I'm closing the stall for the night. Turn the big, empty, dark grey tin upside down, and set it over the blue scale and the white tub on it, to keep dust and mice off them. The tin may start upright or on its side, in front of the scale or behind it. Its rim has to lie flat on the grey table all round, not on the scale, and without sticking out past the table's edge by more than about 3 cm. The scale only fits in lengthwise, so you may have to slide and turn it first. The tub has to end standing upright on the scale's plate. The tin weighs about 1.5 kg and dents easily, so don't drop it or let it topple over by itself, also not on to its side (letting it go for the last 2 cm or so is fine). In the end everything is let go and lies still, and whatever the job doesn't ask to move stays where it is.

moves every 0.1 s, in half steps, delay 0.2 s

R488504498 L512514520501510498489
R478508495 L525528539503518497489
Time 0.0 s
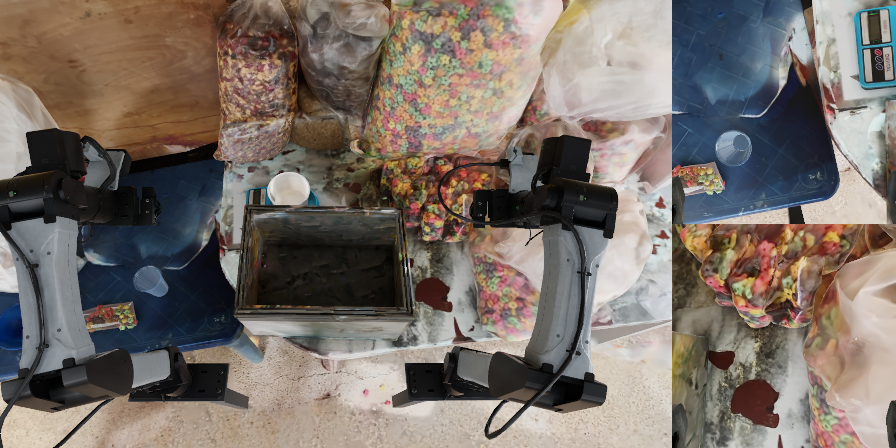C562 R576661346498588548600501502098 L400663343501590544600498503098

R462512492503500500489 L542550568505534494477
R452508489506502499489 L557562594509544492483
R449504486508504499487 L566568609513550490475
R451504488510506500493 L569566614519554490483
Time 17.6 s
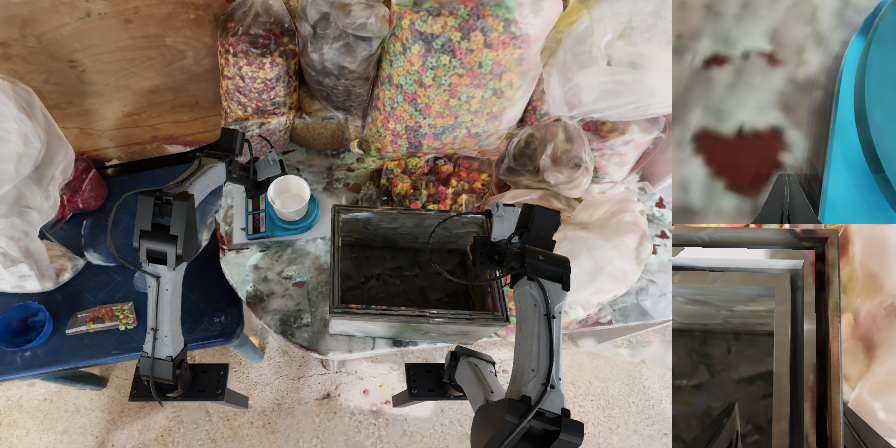C562 R579692340499584554600501500046 L456733406556578528528515405000

L517514470482506490500
L516514471485504493500
L514514473487504494500
L514514473487504494500
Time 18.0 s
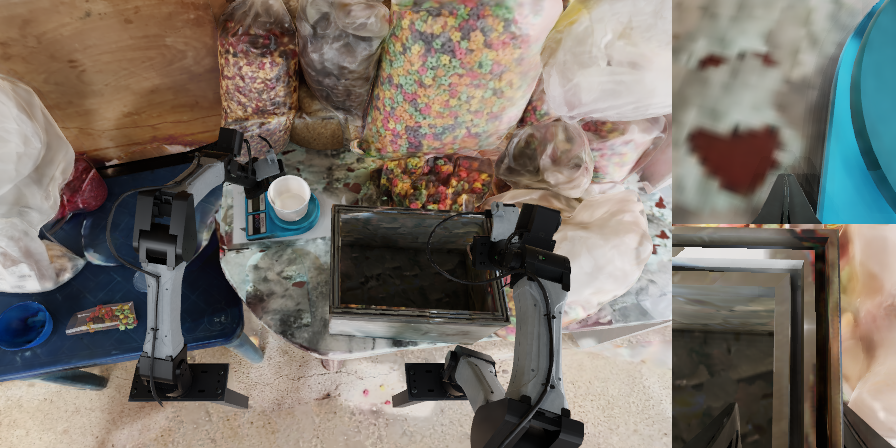C562 R579692340499584554600501500046 L456733406558577527528512405000

L514514473487504494500
L514514473487504494500
L514514473488504495500
L514514473488504495500
L514514473488504495500
L514514473488504495500
L514514473488504495500
L507510479493516489500
L497504485497526482500
L490508490501536477500
L489514491506540477500
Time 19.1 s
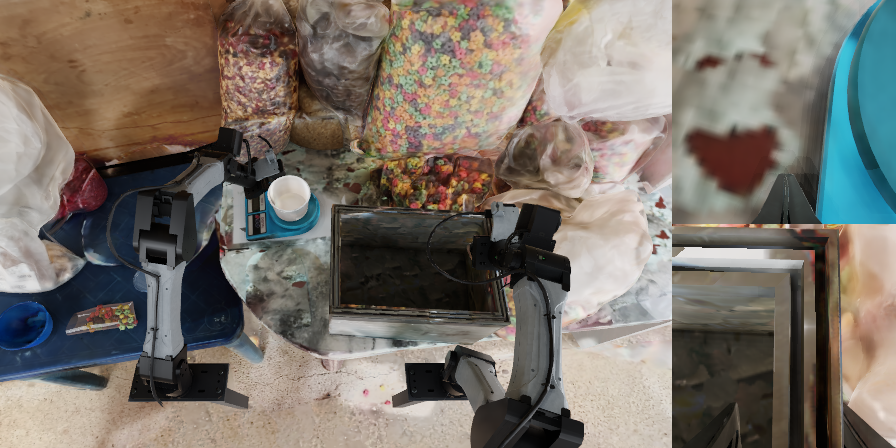C562 R579692340499584554600501500046 L456733405559577526527511404000

L484526492512542479500
L484534492517542480500
L490540490512534482500
L490552490507526482500
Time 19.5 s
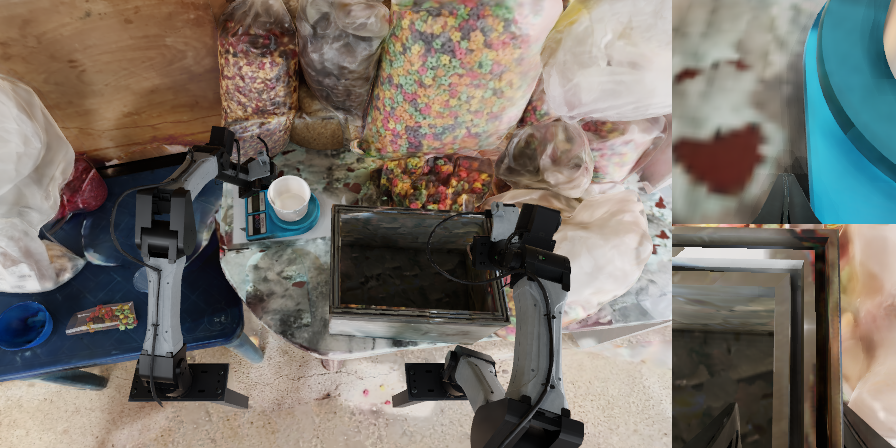C562 R579692340499584554600501500046 L455733404570570513508510401000

L489564488501518486500
L491572482495516488500
L493576476489512488500
L496580471482510490500
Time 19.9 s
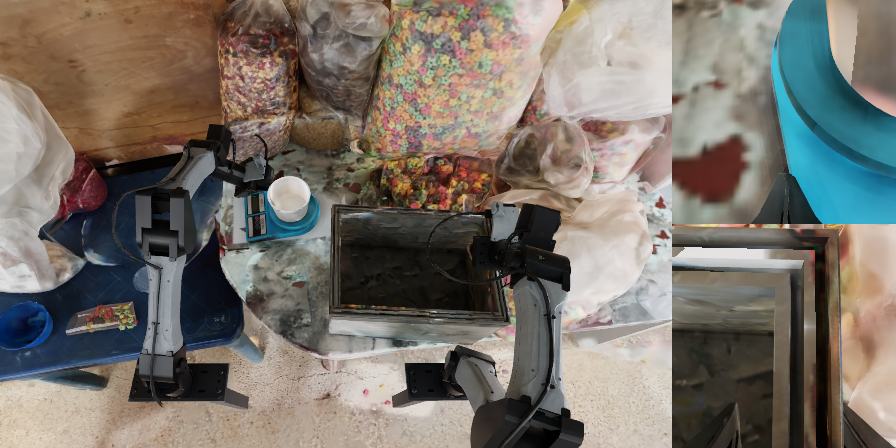C562 R579692340499584554600501500046 L455730401574567507495515401000

L500582466478508489500
L502582460475506490500
L506584455475506490500
L509582458478506492500
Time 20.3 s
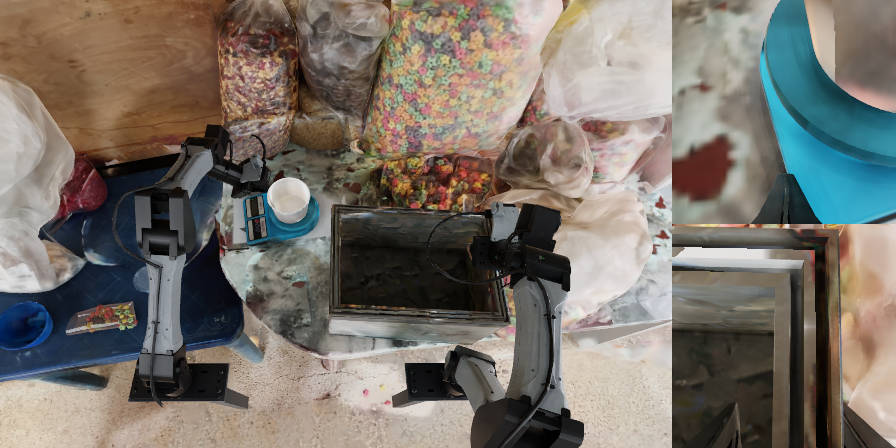C562 R579692340499584554600501500046 L454730399574567502491514401000

L507578472487506500500
L506576477489506507500
L509562489494504511500
L512550502497500513500
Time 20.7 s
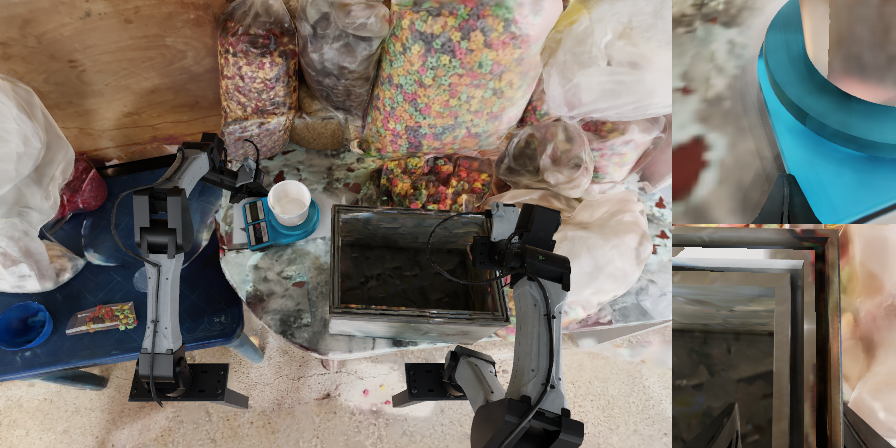C562 R579692340499584554600501500046 L453730396582557498493506400000

L513546506499500514500
L516542508501500514500
L518538510504502514500
L518534512505502512500
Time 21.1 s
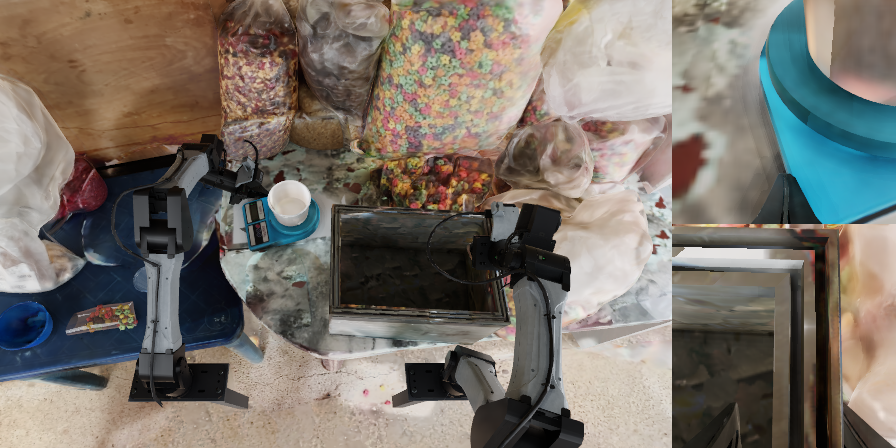C562 R579692340499584554600501500046 L453731396583555498495504400000

L520530514508502512500
L523516519513504506500
L524508525517504504500
L524508525519504505500
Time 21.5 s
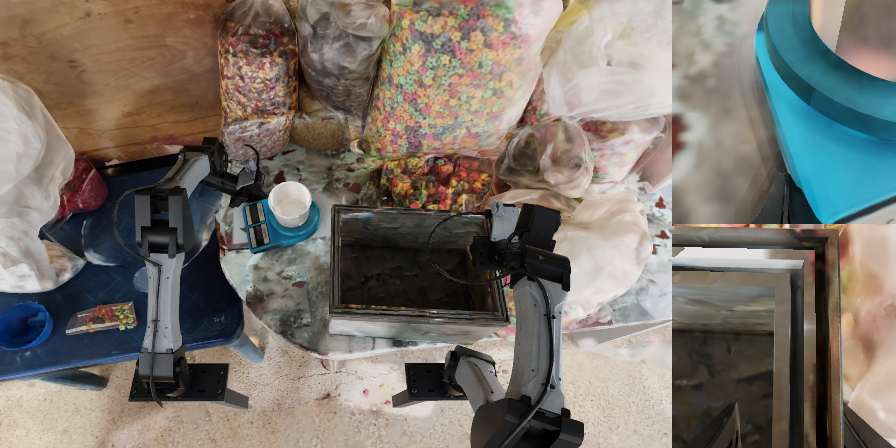C562 R579692340499584554600501500046 L452734394581558495496498400000

L524508525519504505500
L521508525519504505500
L521508525521504507500
L521508525521506507500
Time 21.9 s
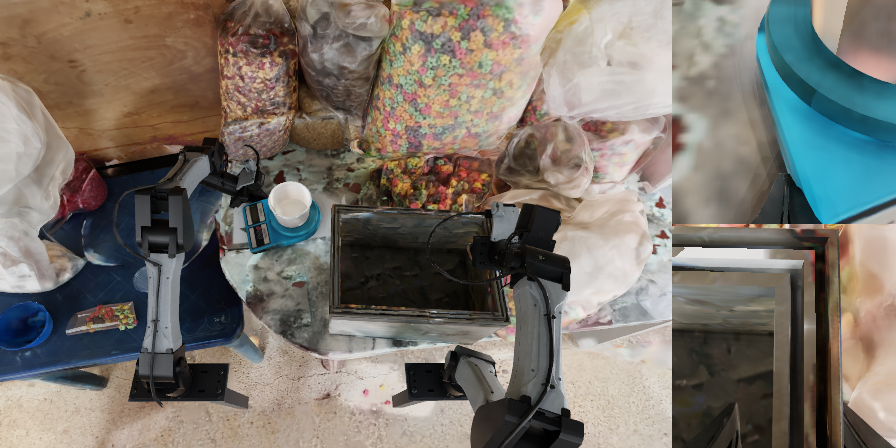C562 R579692340499584554600501500046 L452734394581558495496497400000

L521508525521506507500
L520508527519506508500
L520508527519504508500
L520506527519506508500
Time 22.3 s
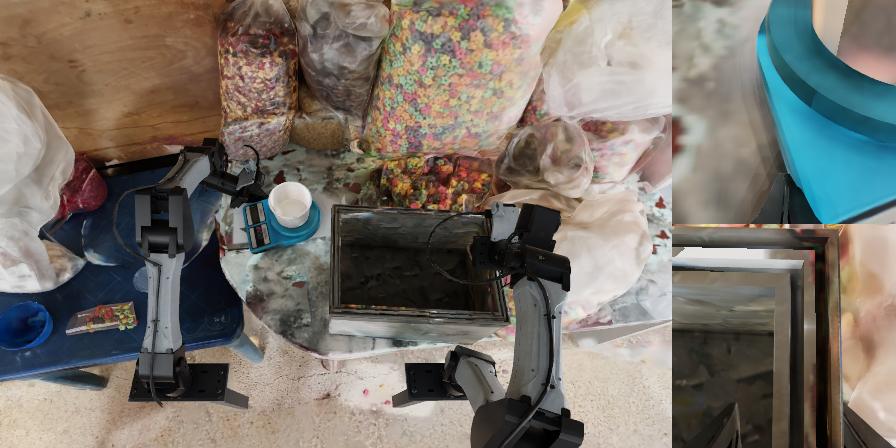C562 R579692340499584554600501500046 L452734394582557495497497400000

L521508525519506508500
L520506527521504507500
L520506527521504507500
L520506527521504507500
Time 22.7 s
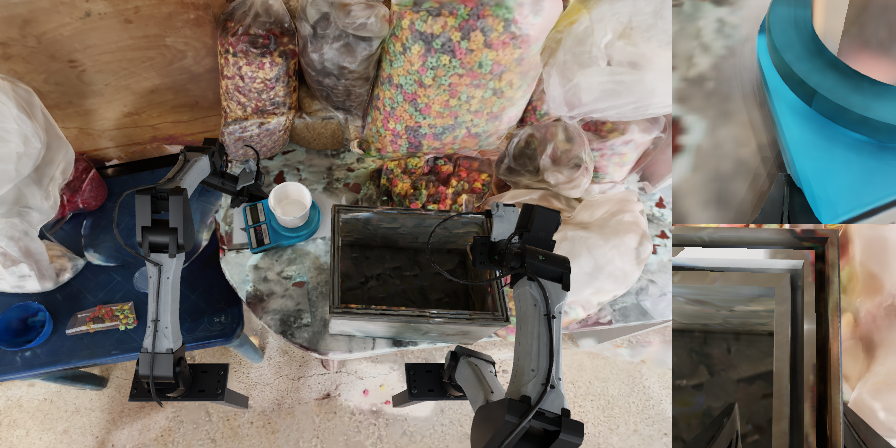C562 R579692340499584554600501500046 L452734394582557495496497400000

L521492531519500508500
L523478535518494507500
L536470538515492507514
L549462541515490507508
L552464540516490506507
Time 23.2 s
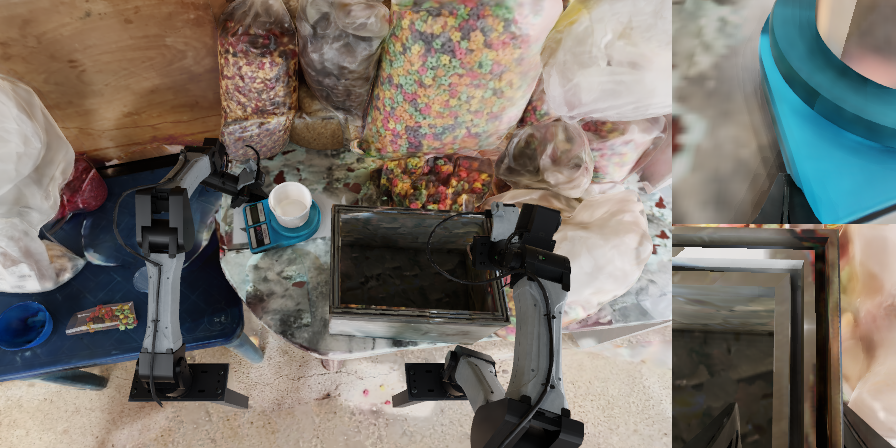C562 R579692340499584554600501500046 L453734394582558495499494400001

L551468545522490505500
L544468547525492505500
L536468548526494503500
L529468547527496502500
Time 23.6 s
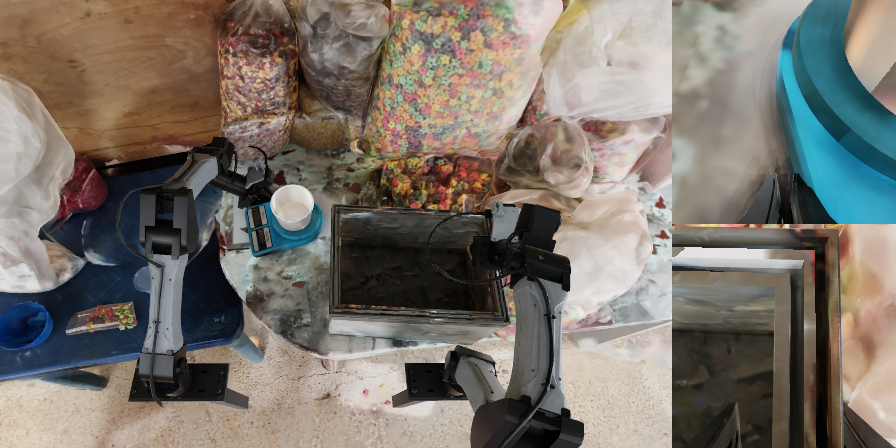C562 R579692340499584554600501500046 L458734393581559495503487401009

L526468547530498501500
L524470546530498501500
L524470546533500501500
L523468545533500501500
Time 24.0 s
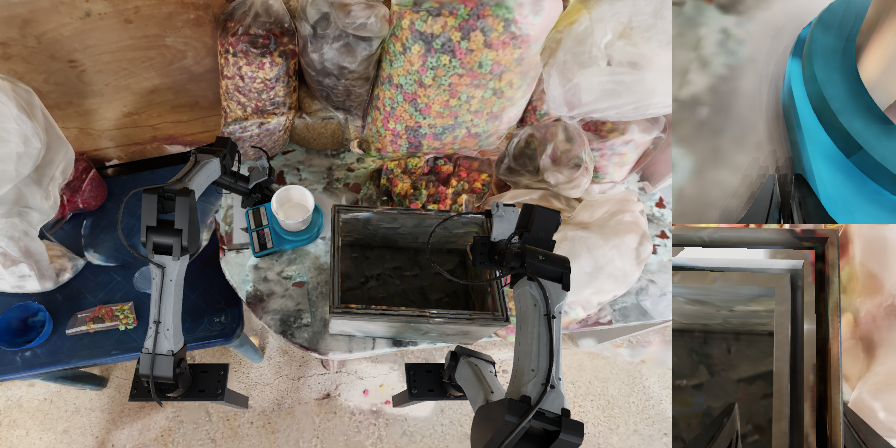C562 R579692340499584554600501500046 L459734394580560495506484402009

L523468545533502501500
L520468545533502501500
L517468545533502501500
L517468545533502501500
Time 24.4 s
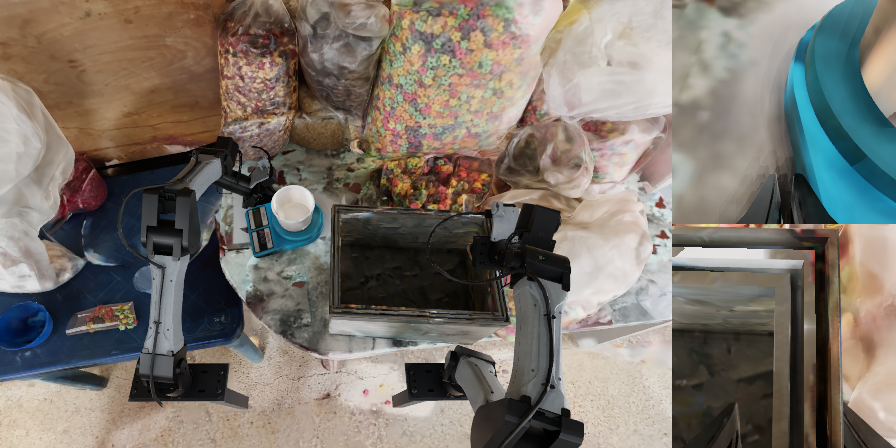C562 R579692340499584554600501500046 L460734394580560496507484402009

L517468545533502501500
L517468545533502501500
L517468545533502501500
L517468545533502501500
L517468545533502501500
L517468545533502501500
L500500500500500500500
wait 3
L501500506
L501500506
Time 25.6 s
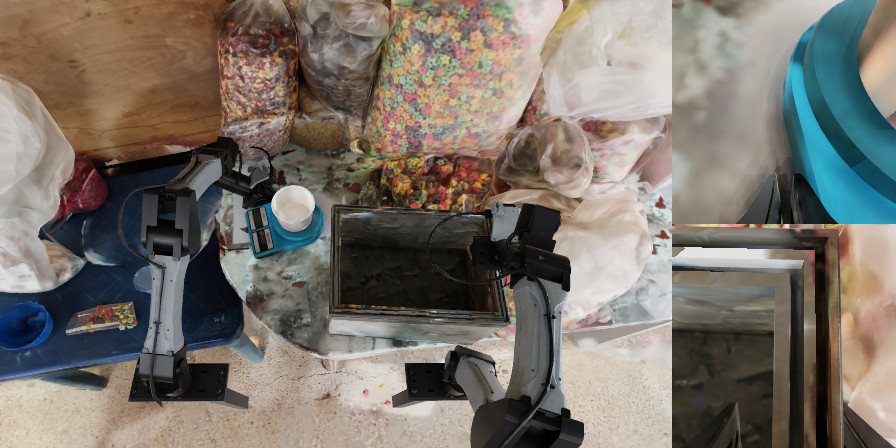C562 R579692340499584554600501500046 L460734393580559495507483402009

L501500508
L501500508
L513496519506494502500
L527490527509490502500
L543490533512490502500
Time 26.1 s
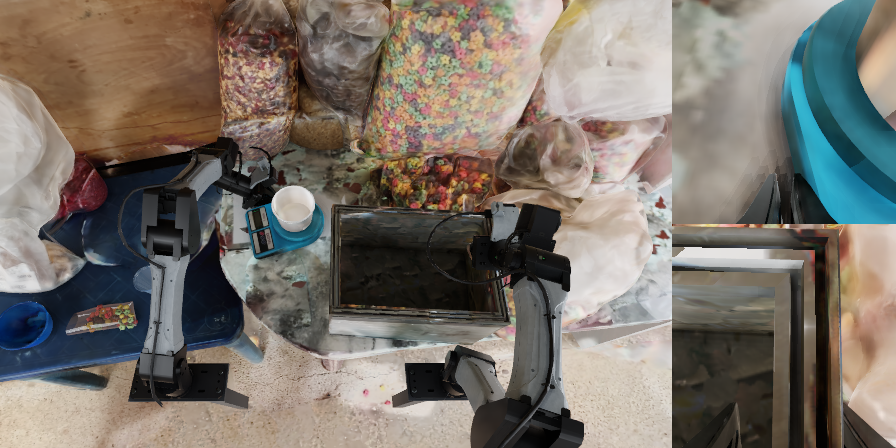C562 R579692340499584554600501500046 L460734393580559495507482402009

L559490536517492504500
L571494533522498505500
L571498530525502505500
L553502518519506505500
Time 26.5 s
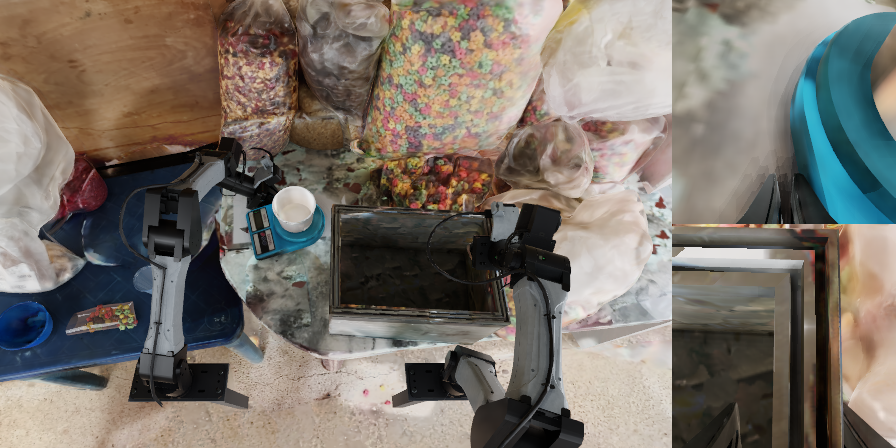C562 R579692340499584554600501500046 L464734393581558496511478403009

L535506505513508503500
L522508492509512505500
L524510481507518504500
L525508469506528502510
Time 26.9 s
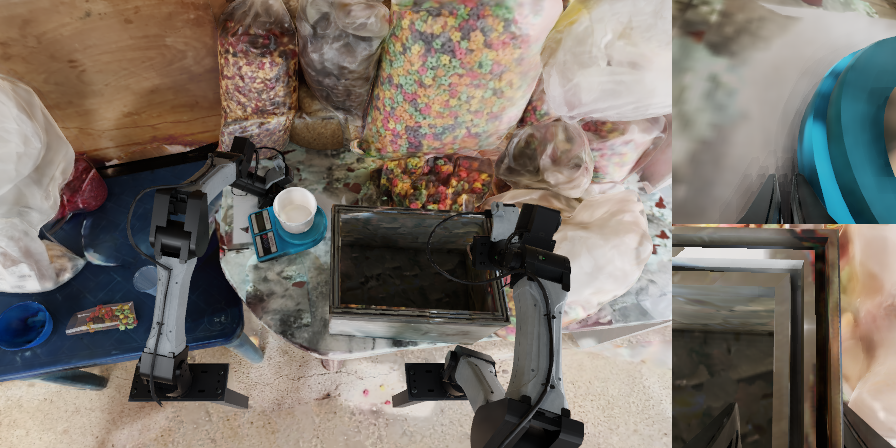C562 R579692340499584554600501500046 L470734393581559496509481402009

L525510461507534501509
L525510454506538499511
L522510448506540499506
L520510441502538501509
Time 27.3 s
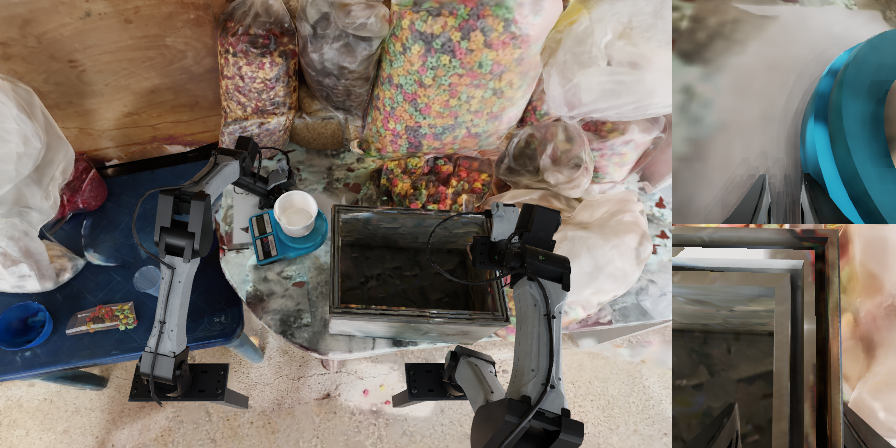C562 R579692340499584554600501500046 L472734391579560489499484401019

L518510440502538501506
L514510439500530503505
L509510445502524504500
L505510447503518505500
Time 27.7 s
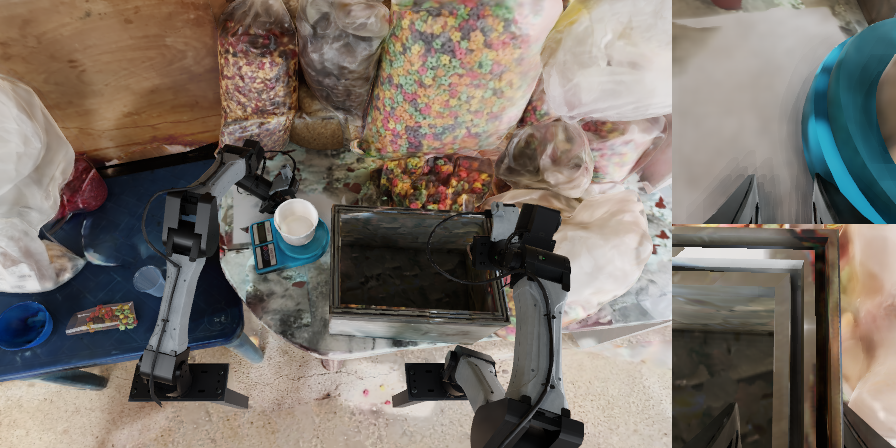C562 R579692340499584554600501500046 L474734385578559478484485402028

L502510447505516509500
L499510450508516512500
L500510459513514513500
L498512477515510513500
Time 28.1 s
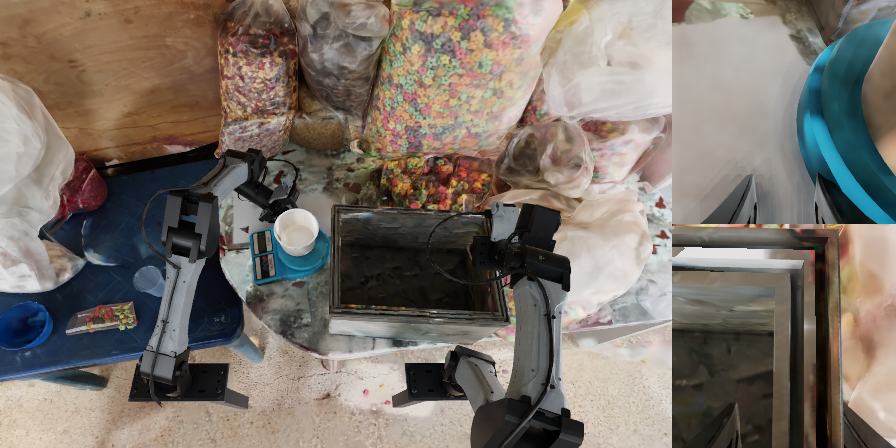C562 R579692340499584554600501500046 L475733376578555470475483405030

L498512496517508511500
L498502524522504511500
L500492544526500509500
L500488547526498509500
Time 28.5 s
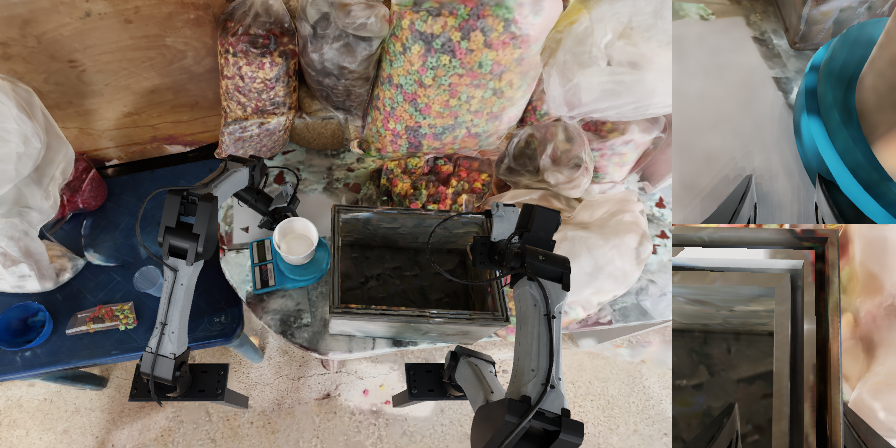C562 R579692340499584554600501500046 L475733371577555467472482406030

L498484550526496506500
L499482551526494503500
L499482551526494503500
L498480553527494502500
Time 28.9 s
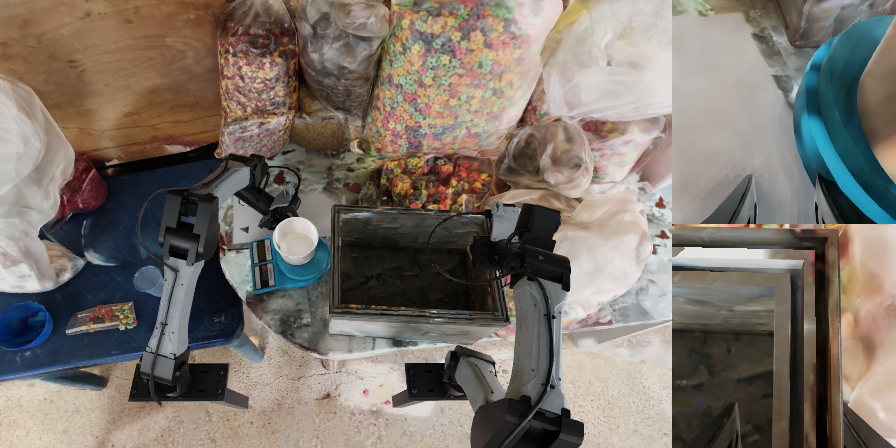C562 R579692340499584554600501500046 L475733371575557466473480406030

L500480554529494503500
L500480554530496501500
L498480553530496501500
L498480553533496501500
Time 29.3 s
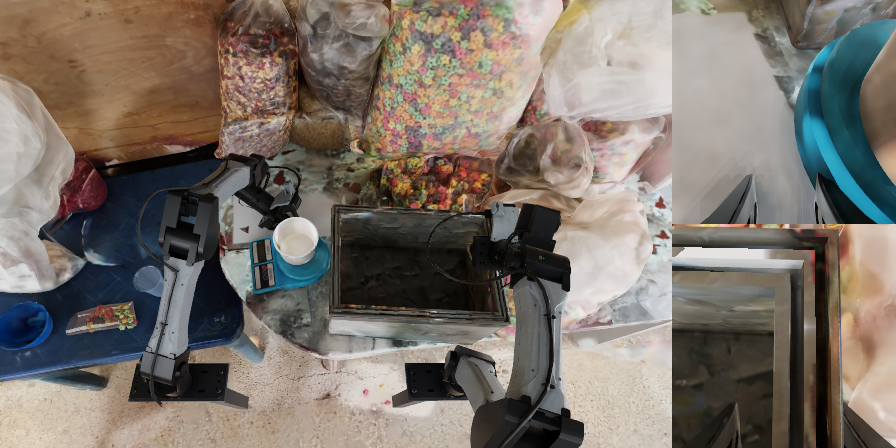C562 R579692340499584554600501500046 L475733371575557466474478406030

L498480553533496501500
L498482553533498501500
L499482551531498500500
L503482547531498497500
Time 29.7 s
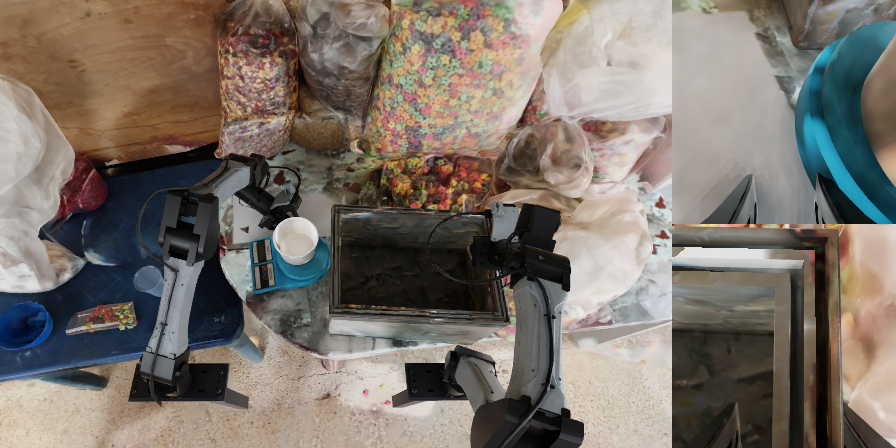C562 R579692340499584554600501500046 L475733371575558467475478406030

L504482545527498496500
L505482541524498493500
L506482531518498491500
L507482524513500490500
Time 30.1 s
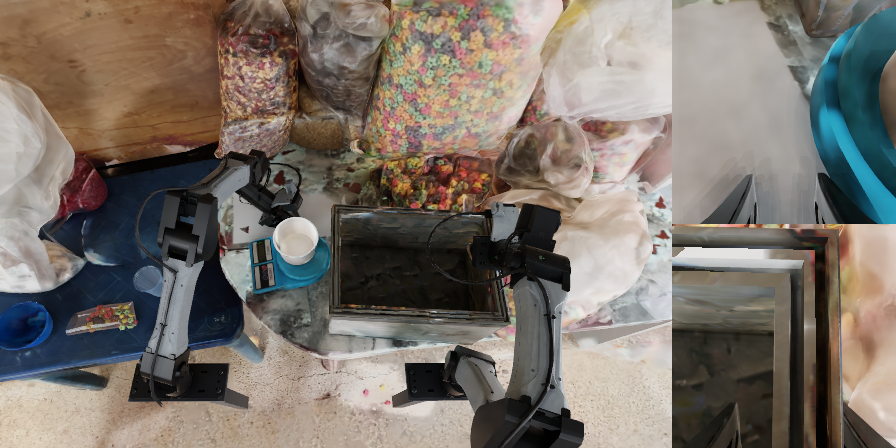C562 R579692340499584554600501500046 L475734373572563471475484404030

L506482515508500491500
L505480507504500493500
L506482499501500493500
L507484495498500493500
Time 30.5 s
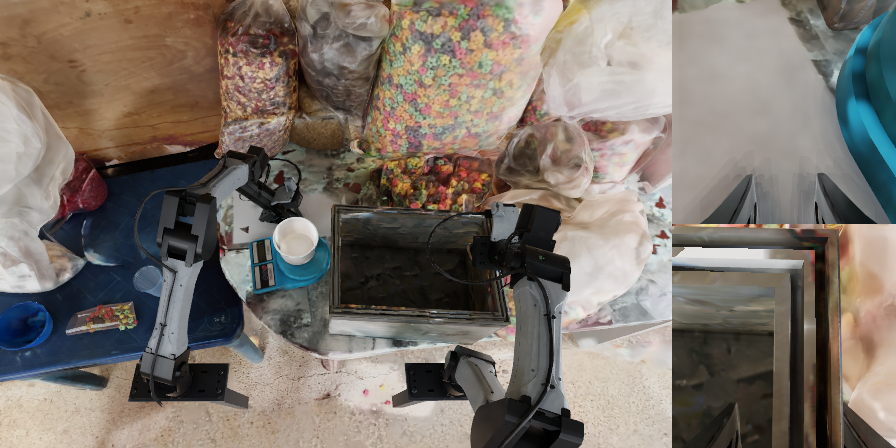C562 R579692340499584554600501500046 L475734377573564475476490404030

L507484495498500493500
L507486495497500495500
L505486494
L504490495
